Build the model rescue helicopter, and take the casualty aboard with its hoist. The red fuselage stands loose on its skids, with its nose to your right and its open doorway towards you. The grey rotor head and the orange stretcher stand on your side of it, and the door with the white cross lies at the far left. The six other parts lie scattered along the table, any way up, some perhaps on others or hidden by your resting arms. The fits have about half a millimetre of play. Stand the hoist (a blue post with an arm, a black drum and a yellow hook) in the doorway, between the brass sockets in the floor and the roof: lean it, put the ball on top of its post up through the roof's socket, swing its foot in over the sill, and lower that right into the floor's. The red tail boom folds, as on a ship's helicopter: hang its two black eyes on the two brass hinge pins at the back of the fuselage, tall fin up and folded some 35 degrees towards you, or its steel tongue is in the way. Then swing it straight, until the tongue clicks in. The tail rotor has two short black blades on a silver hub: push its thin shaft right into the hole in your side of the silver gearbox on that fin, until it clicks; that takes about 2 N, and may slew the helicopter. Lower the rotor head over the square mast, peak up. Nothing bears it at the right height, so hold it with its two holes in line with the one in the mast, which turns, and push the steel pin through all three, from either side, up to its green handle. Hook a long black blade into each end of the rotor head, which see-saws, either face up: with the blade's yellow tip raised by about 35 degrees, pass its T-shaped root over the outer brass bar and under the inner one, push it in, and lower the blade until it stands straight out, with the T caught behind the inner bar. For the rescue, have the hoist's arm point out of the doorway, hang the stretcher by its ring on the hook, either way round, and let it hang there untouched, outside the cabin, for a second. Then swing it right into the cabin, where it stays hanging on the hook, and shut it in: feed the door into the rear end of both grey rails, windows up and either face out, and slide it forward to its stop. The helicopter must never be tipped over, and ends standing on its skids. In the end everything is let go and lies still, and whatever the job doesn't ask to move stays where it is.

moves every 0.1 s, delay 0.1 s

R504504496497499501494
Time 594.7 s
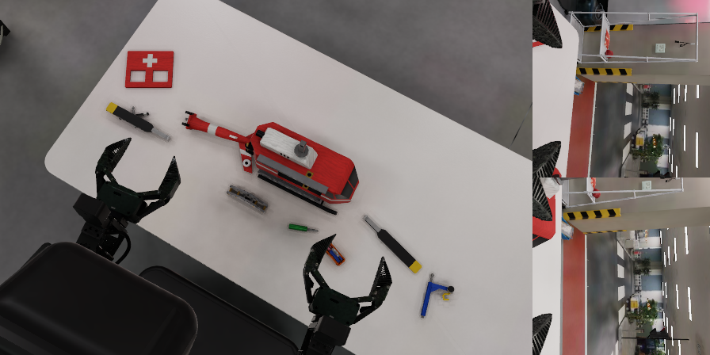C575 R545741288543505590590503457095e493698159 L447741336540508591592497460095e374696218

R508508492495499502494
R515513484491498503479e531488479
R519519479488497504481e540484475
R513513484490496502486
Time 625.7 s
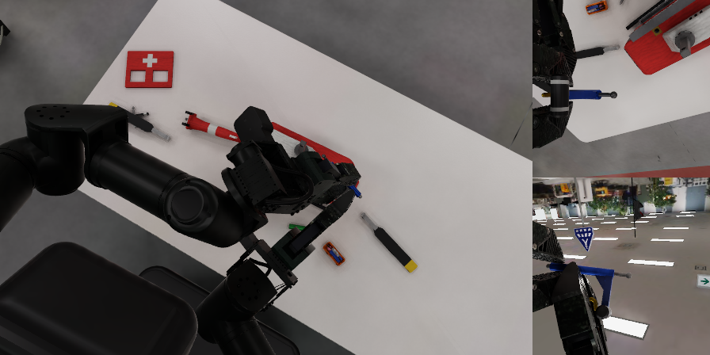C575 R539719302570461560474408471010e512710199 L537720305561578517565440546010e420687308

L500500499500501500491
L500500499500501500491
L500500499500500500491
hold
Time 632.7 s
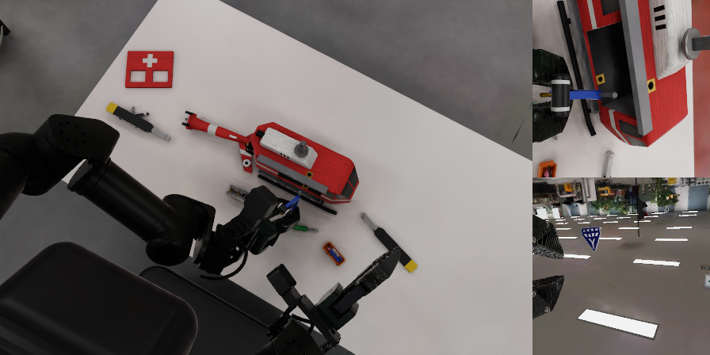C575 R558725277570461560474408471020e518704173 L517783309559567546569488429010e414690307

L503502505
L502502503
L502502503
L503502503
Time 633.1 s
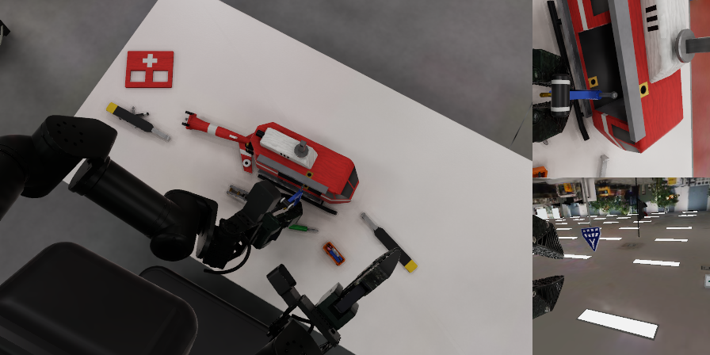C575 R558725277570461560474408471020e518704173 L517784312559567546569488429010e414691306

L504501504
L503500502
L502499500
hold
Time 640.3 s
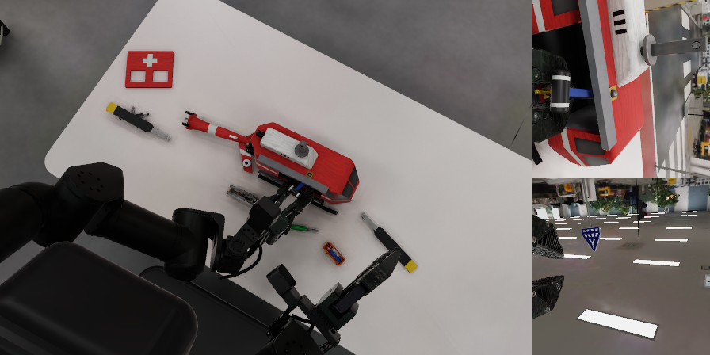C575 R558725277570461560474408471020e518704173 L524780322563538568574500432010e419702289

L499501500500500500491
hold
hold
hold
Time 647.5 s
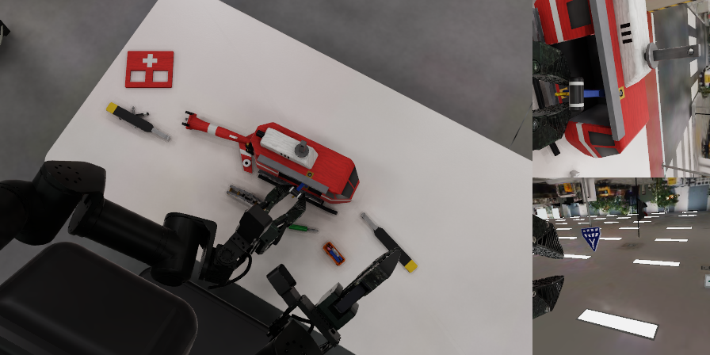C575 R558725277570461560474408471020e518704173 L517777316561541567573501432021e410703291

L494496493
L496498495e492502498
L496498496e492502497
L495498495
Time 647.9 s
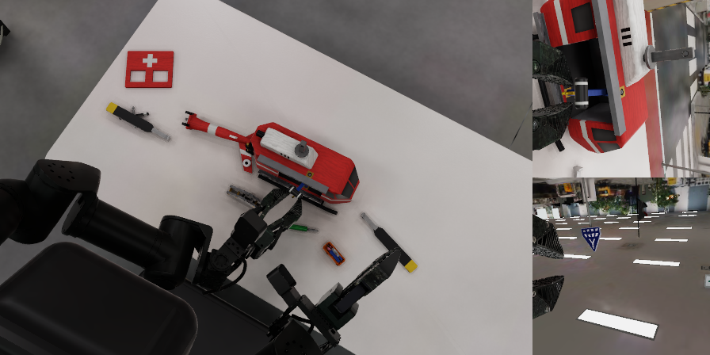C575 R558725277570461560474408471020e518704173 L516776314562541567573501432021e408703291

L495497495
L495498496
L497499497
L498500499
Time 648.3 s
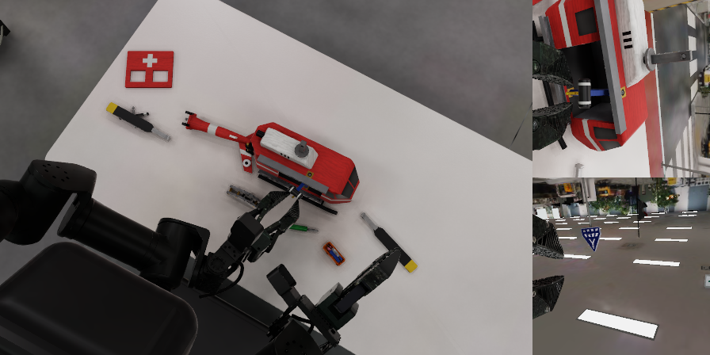C575 R558725277570461560474408471020e518704173 L514775312562541567573501432021e406703291

hold
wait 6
L494500496498499501500
L487501492496497502500
L478502485494496504500
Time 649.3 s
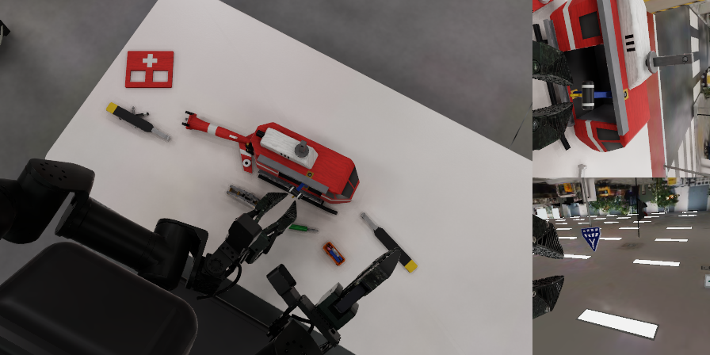C575 R558725277570461560474408471020e518704173 L511775311560544567575501433021e404702292

L472503479492495505500
L475502480492495504500
L473502484490494504500
L467502488488492506500
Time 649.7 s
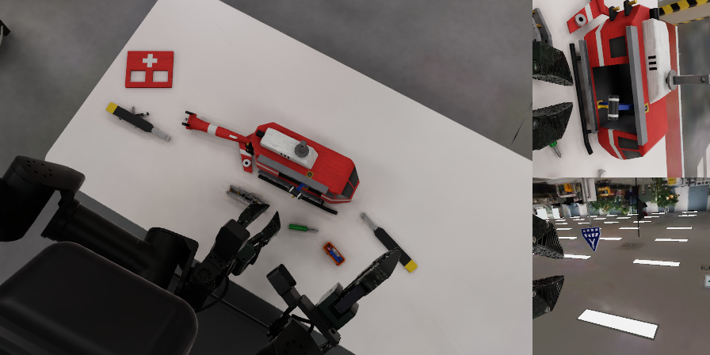C575 R558725277570461560474408471020e518704173 L500776304551556566580499440021e397702293

L469502499487490507507e478497501
L475501507487490507507e482496502
L476500513487489507510
L477499515487490507507
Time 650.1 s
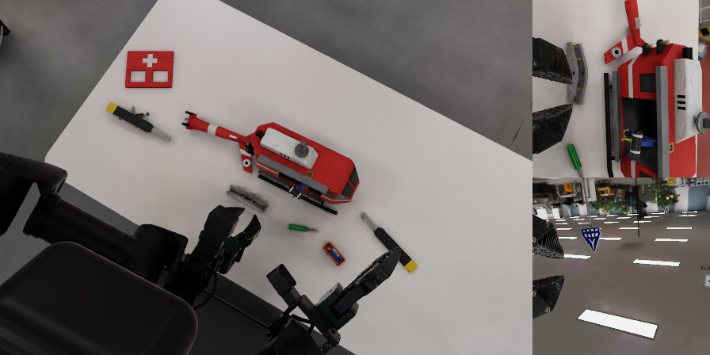C575 R558725277570461560474408471020e518704173 L487778305534573559588498452028e391700294

L479498516488490506508
L479498517489489506506
L481499514491488503506
L485499514494487500500e490501495
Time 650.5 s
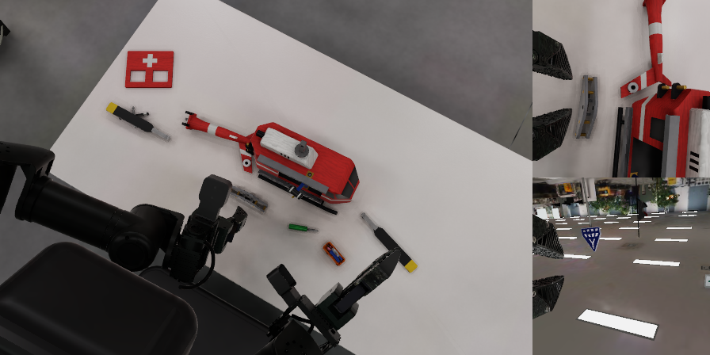C575 R558725277570461560474408471020e518704173 L478778310519584550594499466036e387697297

L486501509496484496500e489506487
L487502506498482494500
L487502504499483494500
L488503504499483493500
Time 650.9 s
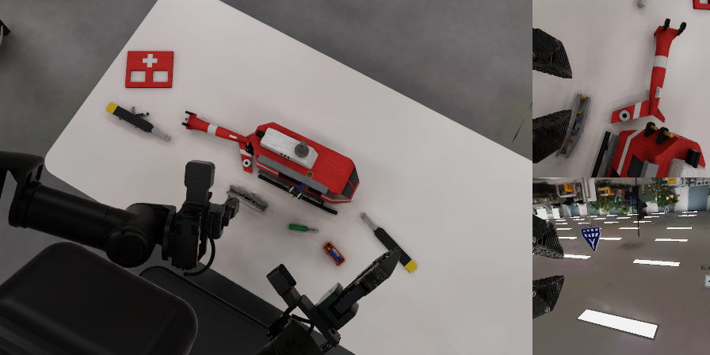C575 R558725277570461560474408471020e518704173 L473778314513585551599491489038e384699293

L487503505499482493500
L487503505499482494500
L488503505499483494500
L488503505499483493500e497510477
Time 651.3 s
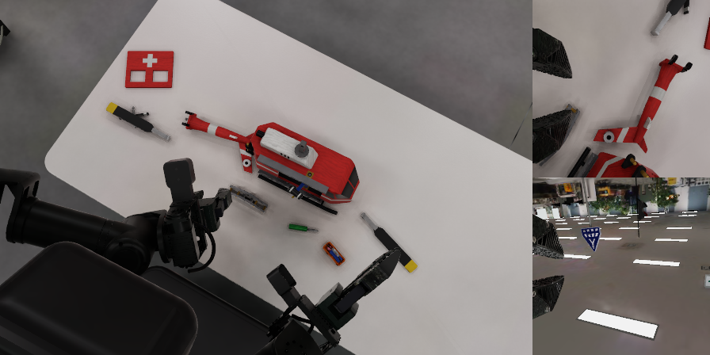C575 R558725277570461560474408471020e518704173 L469778317508584553597482514038e382702286

L488503505499482494500e498510475
L487504504499482494500
L487503505499482493500
L487503505499482493500
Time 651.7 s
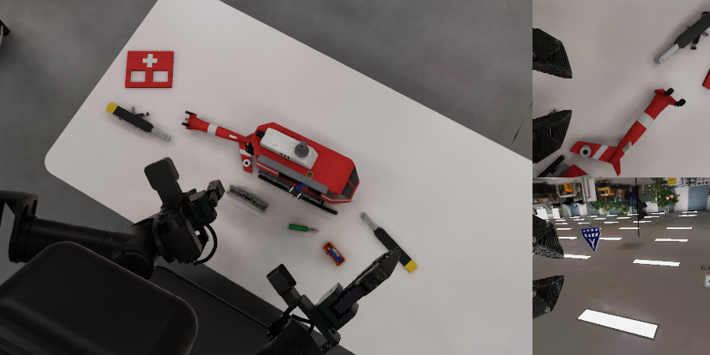C575 R558725277570461560474408471020e518704173 L464779319503584554588473538038e383705279

L488502506500482494500
L488503505500483494500
L491503511499483493500e508507479
L494503517499482493500e512508481
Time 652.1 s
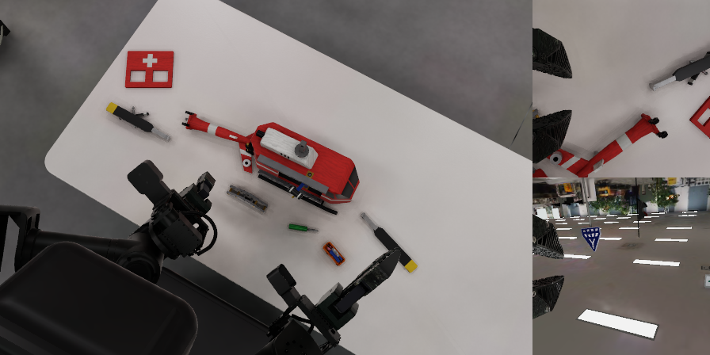C575 R558725277570461560474408471020e518704173 L460779322498584554574465558038e386708274

L498502527500482494500
L503502533500484494500
L505500527500489496500
L505499528500489496500
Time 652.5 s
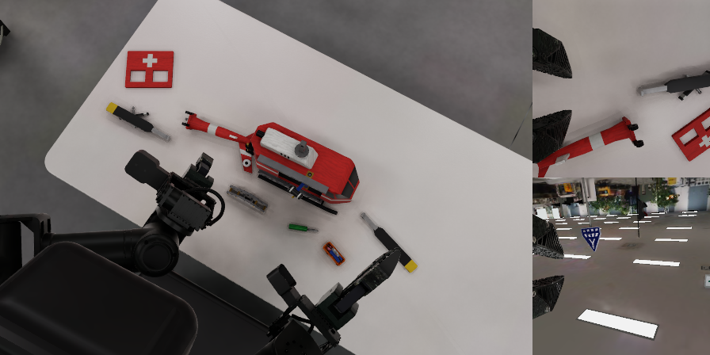C575 R558725277570461560474408471020e518704173 L461780333493585553557460572038e393710271

L506501530500487495500
L505499530501489496500
L504500524500491497500
L503500521500491497500
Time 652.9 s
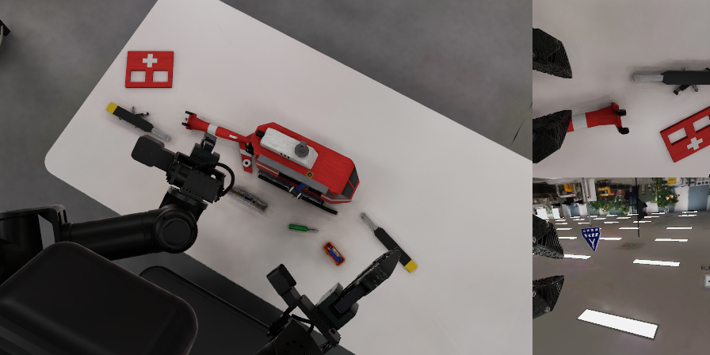C575 R558725277570461560474408471020e518704173 L463781343491586551544458579038e401710273

L503499519500492497500
L503500515500494498500
L501500513500495498500
L501500509500496499500e506496512
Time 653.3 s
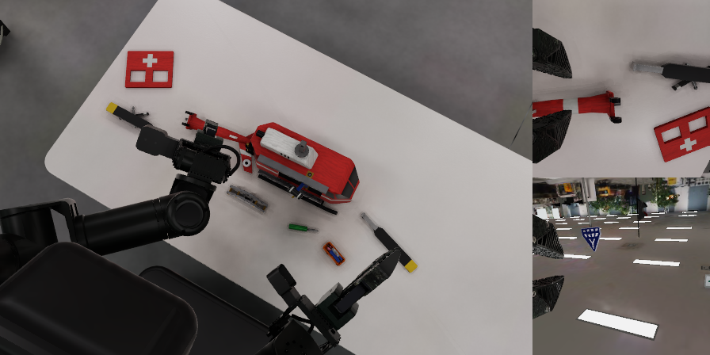C575 R558725277570461560474408471020e518704173 L465780349489586550536456583038e406709276

L500500508500497499500e504496514
L502499509501498499500
L501500509501497499500
L501501507500496499500
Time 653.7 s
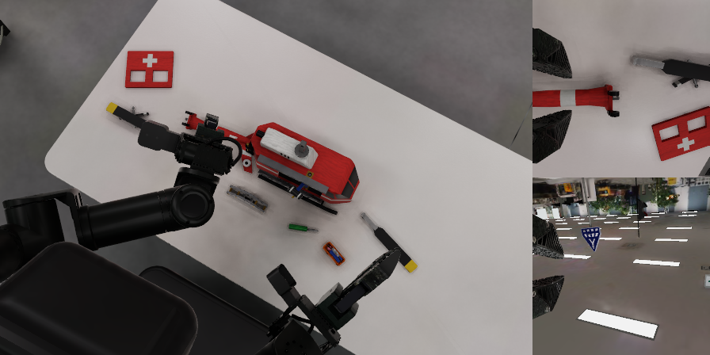C575 R558725277570461560474408471020e518704173 L465780352489586550532456584038e408708279

L500500506500497499500
L500500503e501497509
Le499497508
L500499503
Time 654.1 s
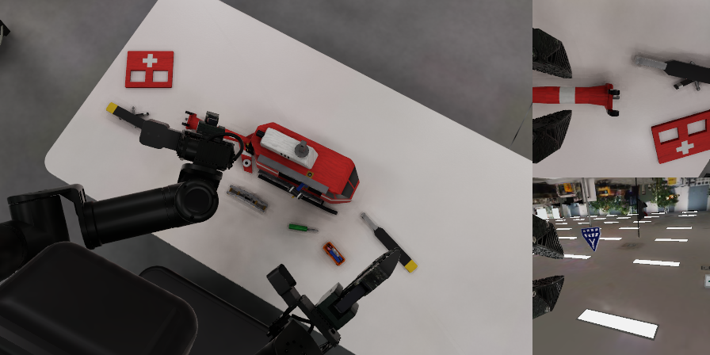C575 R558725277570461560474408471020e518704173 L465780353488586549529456585038e410707280

hold
hold
hold
hold
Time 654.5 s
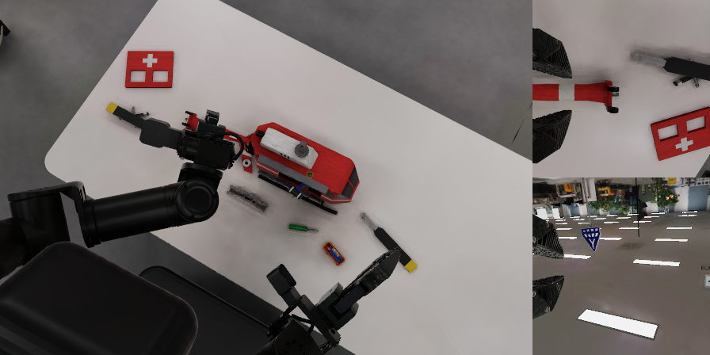C575 R558725277570461560474408471020e518704173 L465780353488586550529455585038e410707281

L499504501
L498507503
L497513507
L496517509
L496513507e502497507
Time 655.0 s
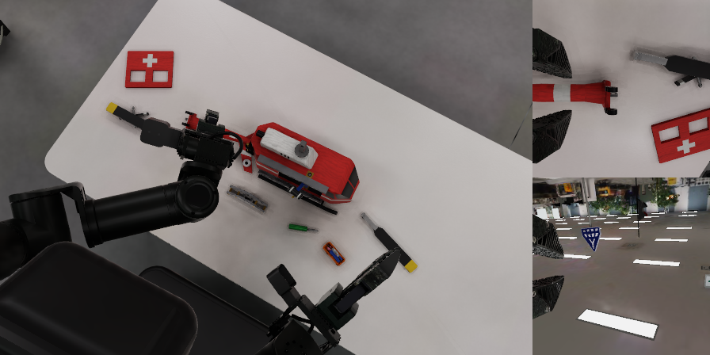C575 R558725277570461560474408471020e518704173 L465785356488586550529455584038e410707281

L497509506e501497509
L499506509
L498507506
L499505503
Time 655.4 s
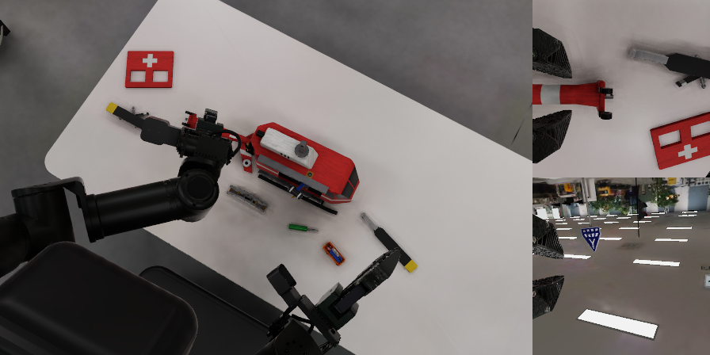C575 R558725277570461560474408471020e518704173 L464789358488586550529455585038e412706283

L499504503
L500505504
L500506505e502496508
L500504503e500496509
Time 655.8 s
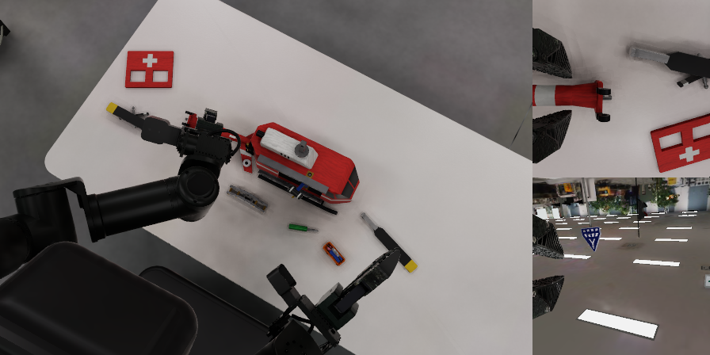C575 R558725277570461560474408471020e518704173 L463792358488587549529456585038e412706283

L499500505
L499502504
L499502502
hold
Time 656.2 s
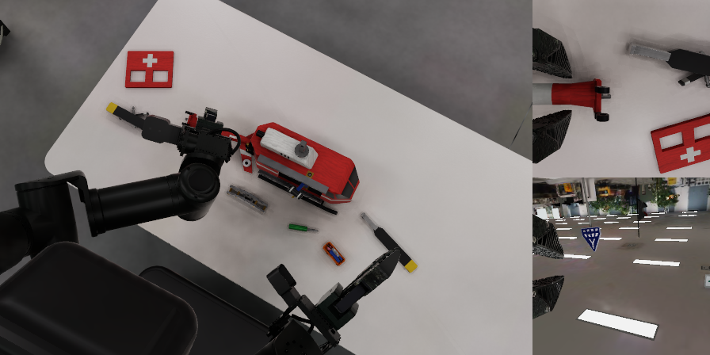C575 R558725277570461560474408471020e518704173 L463792360488586550529455584038e413705285

hold
hold
L500501499499501500462
L500501499499501500462
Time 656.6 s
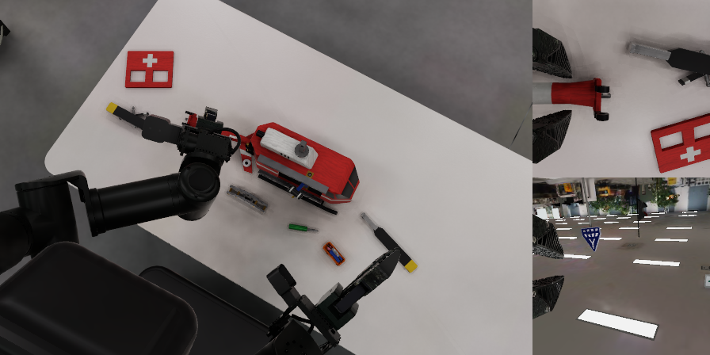C575 R558725277570461560474408471020e518704173 L463792360488586550530455584029e413705285

L499500500500500500472
L500500500500500500477
L500500500500500500477
L500500500500500500477
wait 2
L500498500
L500497500
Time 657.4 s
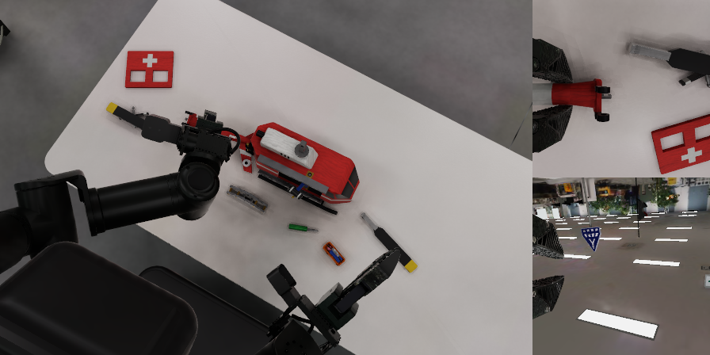C575 R558725277570461560474408471020e518704173 L463792360488586549530456585024e412705285

L497492502
L495487505
L489484509
L485483511
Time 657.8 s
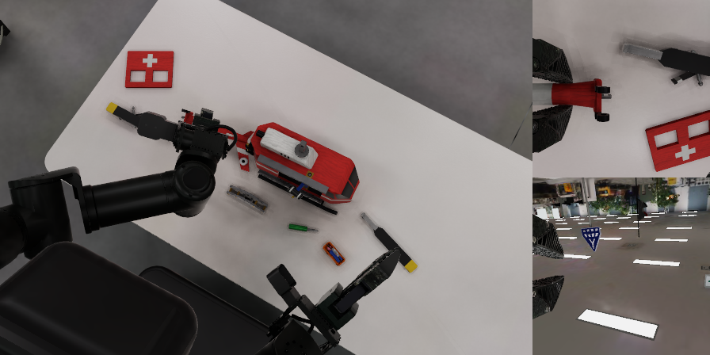C575 R558725277570461560474408471020e518704173 L460789361488587549530456585024e408705287

L486486510e483495512
L491490508e488495510
L499493505
L501495503
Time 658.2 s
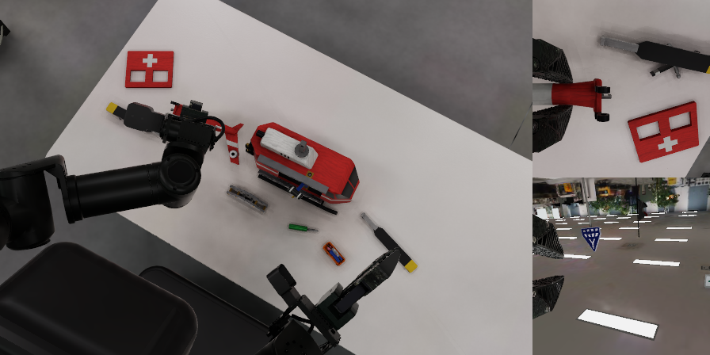C575 R558725277570461560474408471020e518704173 L456785364488586549530456585024e403704290

L502497501
L501498502
L502498502
L502498502
L501498501
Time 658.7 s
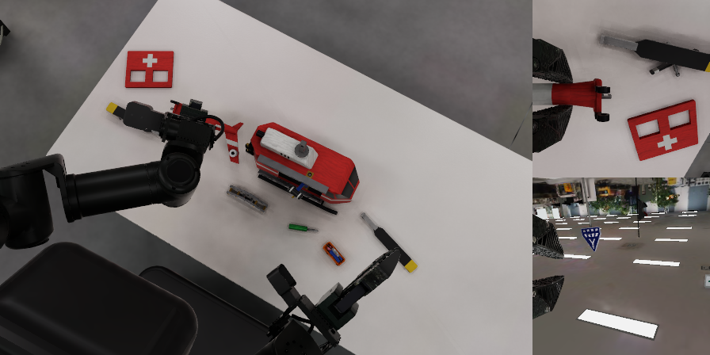C575 R558725277570461560474408471020e518704173 L456785364488586549530456585024e402703290

hold
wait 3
L499498499501503501490
L498497498502505502490
L496495495503510505490
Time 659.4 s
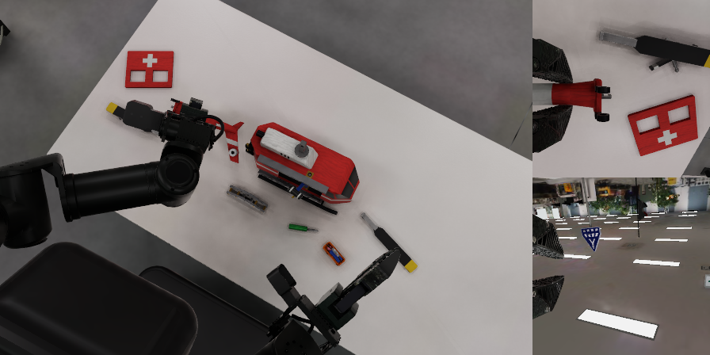C575 R558725277570461560474408471020e518704173 L456783364489585551533454583024e400703291

L496493492504514506490
L495492491505517506490
L494492491505517507490
L493492491505517507490
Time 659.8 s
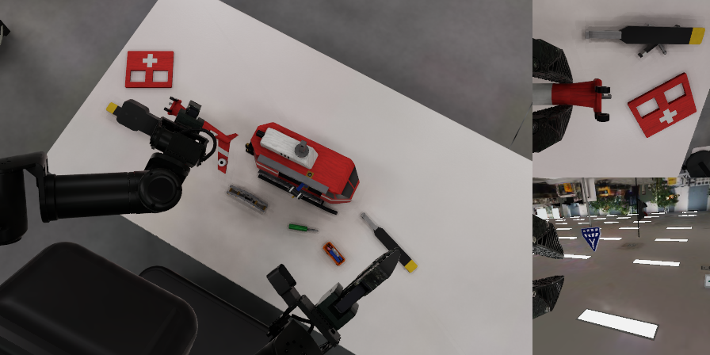C575 R558725277570461560474408471020e518704173 L454780362494580560554453570024e391701292

L494492491505517507490
L494492490505517507490
L494491490505517506490
L494491491505518506490
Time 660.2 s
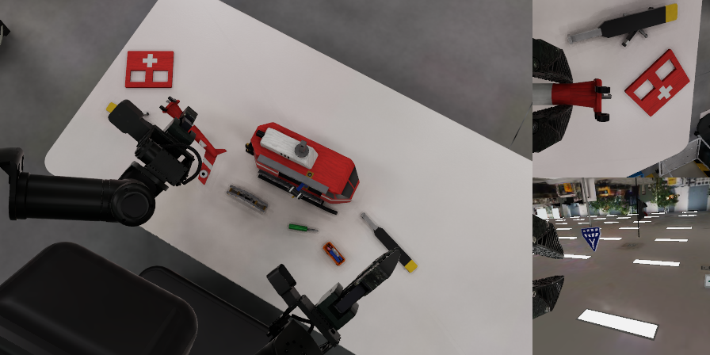C575 R558725277570461560474408471020e518704173 L452775358502575566573454550024e380697293

L493491491505517507490
L494491491505517507490e475487500
L495492491505517507490e476487500
L494493492505515509490
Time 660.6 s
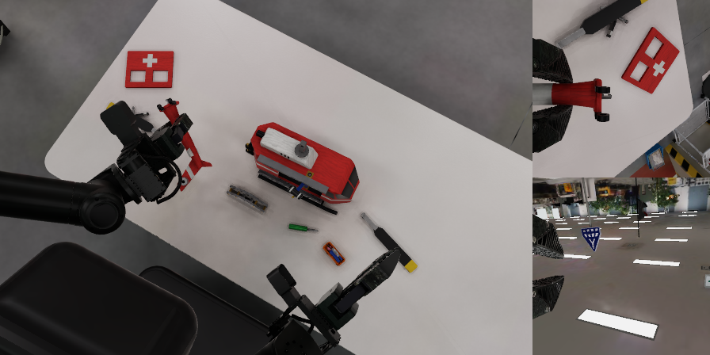C575 R558725277570461560474408471020e518704173 L450771355512570571587459526024e370692295

L495493492506515510490
L498494492506514510490
L497494493506514511490
L498494493506514511490
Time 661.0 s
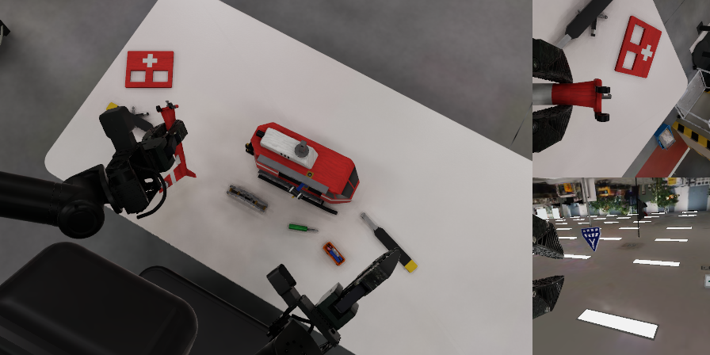C575 R558725277570461560474408471020e518704173 L448769352517566574596471504024e364687296

L497494494506513511490
L498494493506513511490
L499494493506514511490
L498494494506514512490
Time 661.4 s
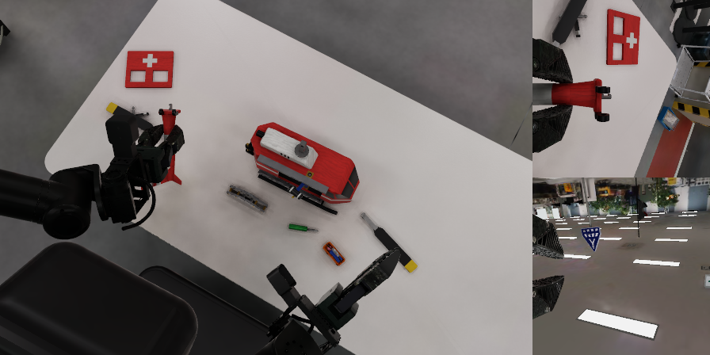C575 R558725277570461560474408471020e518704173 L448766349522562576598487482024e361682298

L498494494507513512490
L500494495507511512490
L500496495507511513490
L502495497508511513490
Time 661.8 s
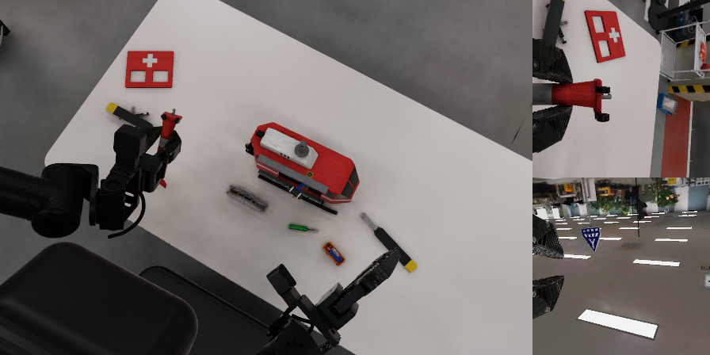C575 R558725277570461560474408471020e518704173 L447764347525558578593508465024e360679300

L501496497508510513490
L502496496508509513490
L502496496508509513490
L503496496508510513490e501502499
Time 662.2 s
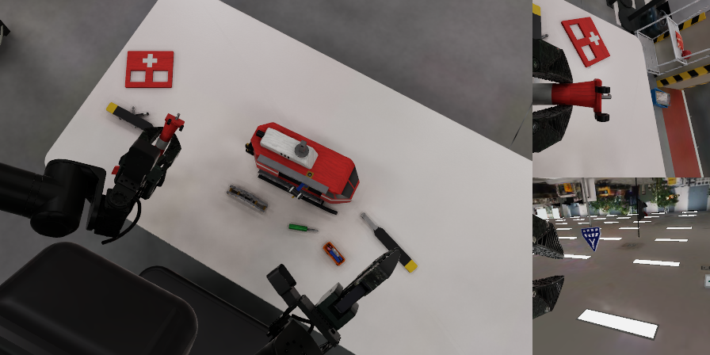C575 R558725277570461560474408471020e518704173 L447763345525553581584530454024e361679302

L503496497508510514490e501502499
L504497497508508514490
L507496498509508513490
L509497499510507513490
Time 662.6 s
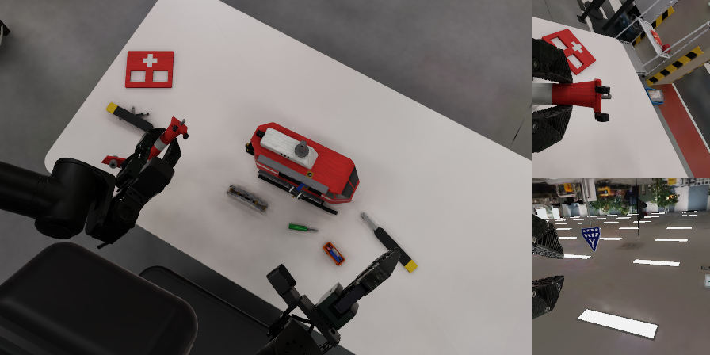C575 R558725277570461560474408471020e518704173 L448762344525548584569552449024e364680303

L508498500510506514490
L510499501510506514490
L509499502511506514490e514515495
L509499501511506514490e514517492
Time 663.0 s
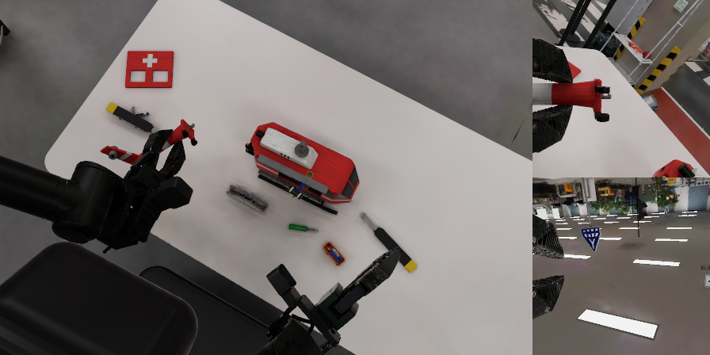C575 R558725277570461560474408471020e518704173 L452761344525540588551572453024e370684303

L507501500510505514490
L511501502511504514490
L514501503512503514490
L518501504512503514490e526524485
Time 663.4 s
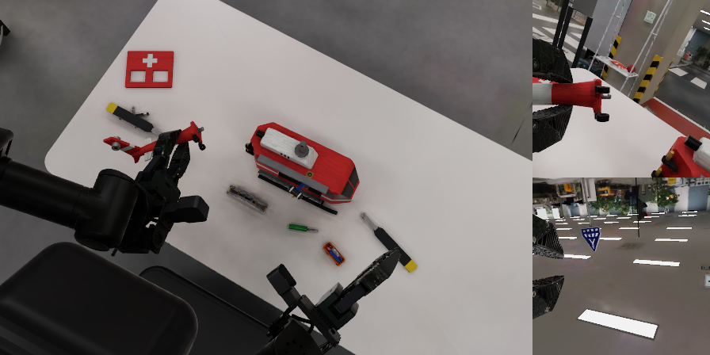C575 R558725277570461560474408471020e518704173 L456761344523530593532588464024e378691300

L519502505513503514490e526525480
L516506503512500513490
L516505504512501514490
L519503505511501513490
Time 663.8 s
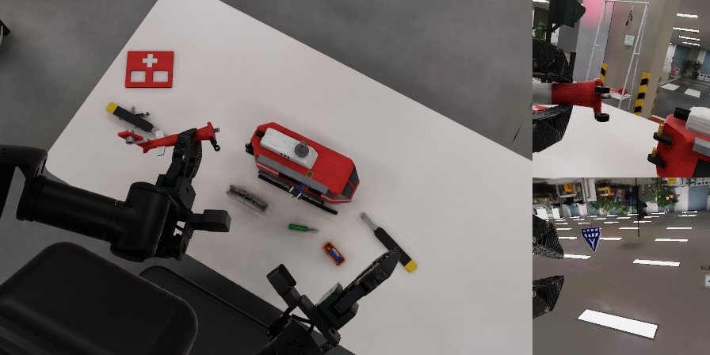C575 R558725277570461560474408471020e518704173 L464762346521517596512597480024e390699295

L519503505510501511490e527515481
L513502503506501506490e514512481
L505506499501499503490
L507504501
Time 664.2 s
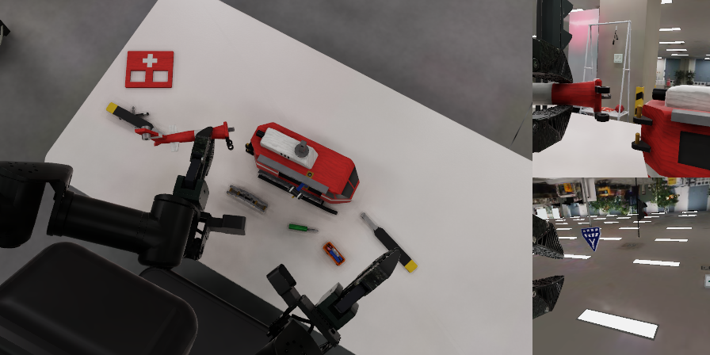C575 R558725277570461560474408471020e518704173 L469763347522510597502599489024e399703290

L510502502501500501490
L508501502e506506488
L507501501500500502490e505507486
L501504498
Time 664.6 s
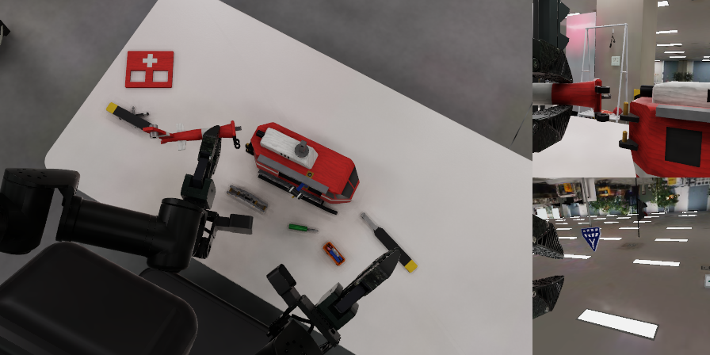C575 R558725277570461560474408471020e518704173 L473763348522510597500599490024e402705287

L503502500
L505502502
L506501502
L504500501e503503493
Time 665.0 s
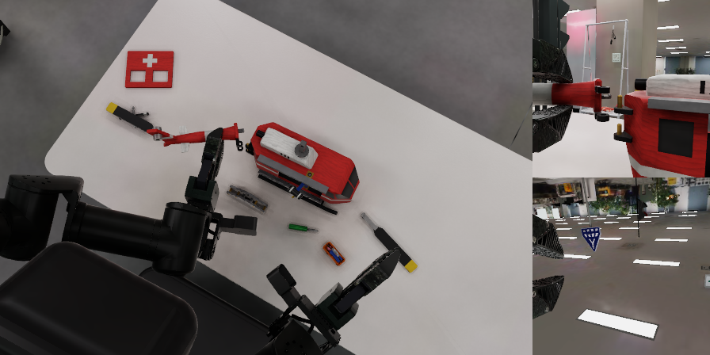C575 R558725277570461560474408471020e518704173 L475764348521510597500599489024e403706285

Le501503493
L498502499
L498501501
hold
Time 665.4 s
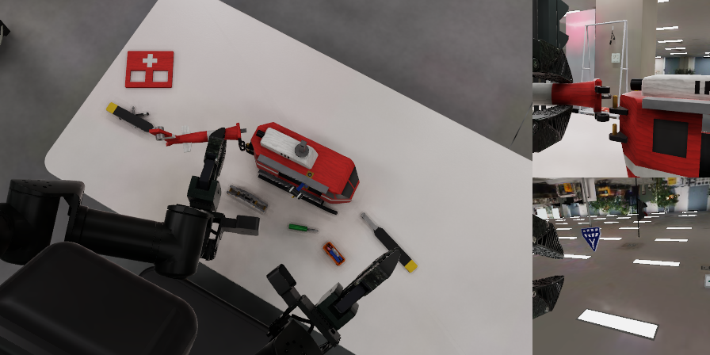C575 R558725277570461560474408471020e518704173 L476764348521510597500599489024e404706284

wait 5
L501500500
L503500500
L507500500
L509500500
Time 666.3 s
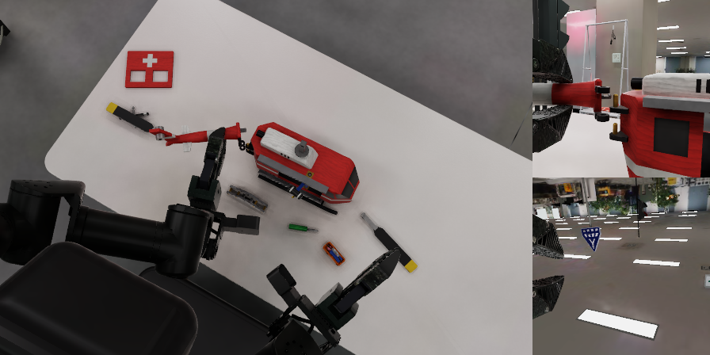C575 R558725277570461560474408471020e518704173 L476764348521510597500599490024e404706284

L506499500
L504500500
L504501500e503503493
L504501500e502503492
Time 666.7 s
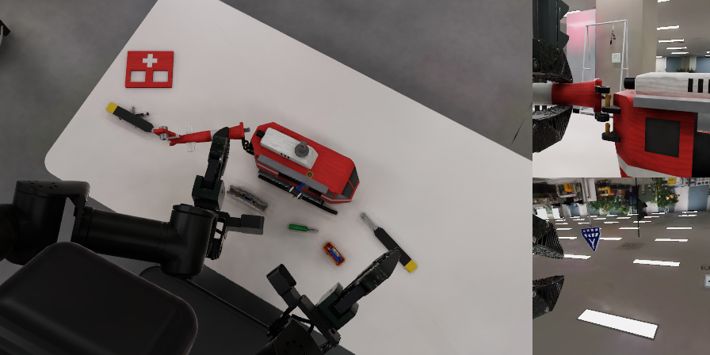C575 R558725277570461560474408471020e518704173 L479764349522509597500600490024e406706283

L500503498
L499502499
hold
L501501500
